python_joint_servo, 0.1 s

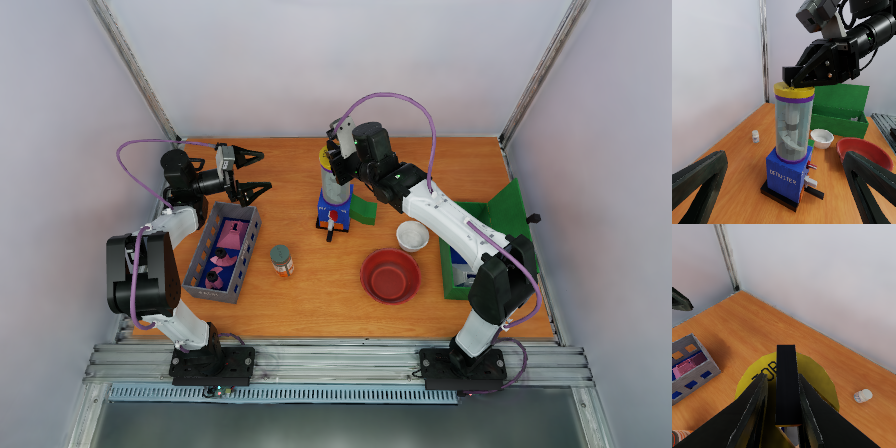R joints 37 98 89 -18 0 -2, 420 7 307, 71 53 -45, 61 -79 2, 19. L joints 6 95 54 41 79 -1, 389 179 282, 29 -96 0, -96 -29 1, 91. Camera -160 -12 966, 51 2 -86, 1 -100 -1
right.servo_j([0.644, 1.706, 1.556, -0.316, 0.005, -0.032])
right.gripper.move(0.019)
left.servo_j([0.101, 1.651, 0.944, 0.724, 1.384, -0.021])
left.gripper.move(0.091)

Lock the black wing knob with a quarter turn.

right.servo_j([0.755, 1.742, 1.607, -0.348, 0.438, 0.216])
right.gripper.move(0.018)
left.gripper.move(0.092)
